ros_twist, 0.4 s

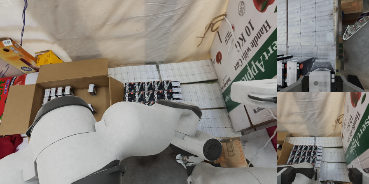R 237 -271 560, 55 0 -83, 0 -100 0, 78. L 202 -227 78, 30 -1 -96, -95 5 -30, 32. Camera 111 12 859, 40 -3 -91, -9 -100 0

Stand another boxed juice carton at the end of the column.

right_twist: {linear: {x: 0.000, y: 0.000, z: 0.000}, angular: {x: 0.00, y: 0.00, z: 0.00}}
right_gripper: {position: 0.078}
left_twist: {linear: {x: 0.001, y: -0.002, z: 0.000}, angular: {x: 0.00, y: 0.00, z: 0.00}}
left_gripper: {position: 0.029}
